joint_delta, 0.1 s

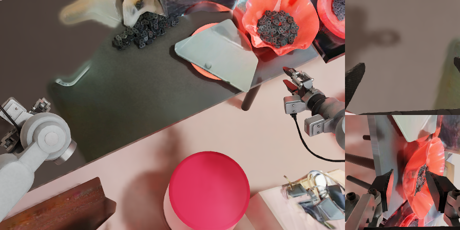R joints -89 30 39 108 -32 -1 -24, 504 -397 91, 82 12 -56, 55 9 83, 43. L joints -1 -34 44 -110 -126 -1 -88, 531 328 146, 45 36 -82, 62 -78 0, 100. Camera 105 35 1200, 31 -8 -95, -25 -97 0

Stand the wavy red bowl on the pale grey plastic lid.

R683429413453567476322494
